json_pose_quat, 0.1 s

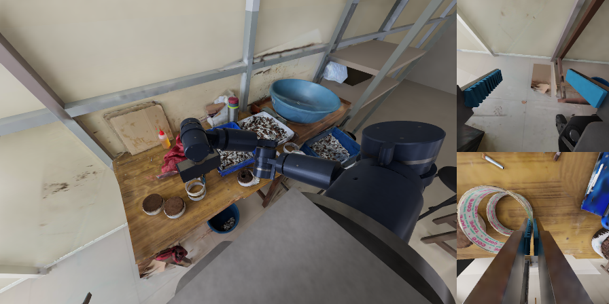R 465 -175 69, 0 0 -100, -13 -99 0, 4. L 414 424 -108, 72 -1 -69, 0 -100 1, 92. Base. Head -38 50. Camera 139 -50 656, 51 -41 -76, -62 -78 1
{"right": {"position": [0.465, -0.175, 0.069], "rotation": [0.000, -0.998, 0.066, 0.001], "gripper": 0.004}, "left": {"position": [0.414, 0.424, -0.108], "rotation": [0.006, 0.920, 0.002, 0.392], "gripper": 0.092}, "base": [0.000, 0.000, 0.000], "head": [-0.663, 0.871]}

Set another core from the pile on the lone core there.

{"right": {"position": [0.466, -0.175, 0.062], "rotation": [0.001, -0.998, 0.067, -0.001], "gripper": 0.000}}
